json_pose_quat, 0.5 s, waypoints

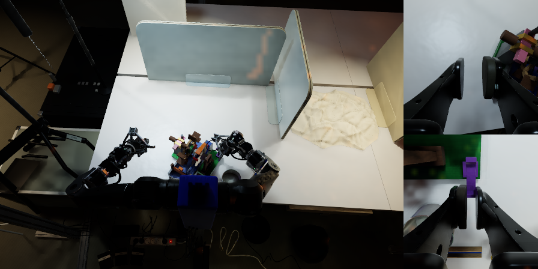R 347 -115 106, 13 22 -97, 87 -50 0, 9. L 319 271 239, 67 -19 -72, -9 -98 17, 21. Camera -200 -13 1278, 48 1 -88, 4 -100 1
{"right": {"position": [0.347, -0.115, 0.106], "rotation": [0.064, -0.859, -0.495, -0.112], "gripper": 0.009}, "left": {"position": [0.319, 0.271, 0.239], "rotation": [0.096, 0.926, -0.011, 0.364], "gripper": 0.021}}

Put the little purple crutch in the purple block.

{"right": {"position": [0.346, -0.115, 0.097], "rotation": [0.064, -0.860, -0.495, -0.110], "gripper": 0.000}, "left": {"position": [0.319, 0.271, 0.238], "rotation": [0.096, 0.926, -0.012, 0.364], "gripper": 0.022}}
